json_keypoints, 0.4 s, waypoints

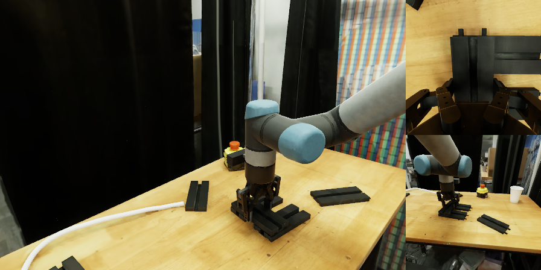R 510 54 30, 0 0 -100, 0 -100 0, 60. Camera 89 487 477, 79 -50 -35, -55 -83 -5
{"arm": {"points": [509.6, 54.1, 150.0, 509.9, 93.8, 29.9, 510.0, 13.6, 30.2]}}

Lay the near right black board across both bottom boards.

{"arm": {"points": [507.5, 41.1, 175.6, 504.9, 88.0, 55.5, 509.9, -6.5, 55.8]}}
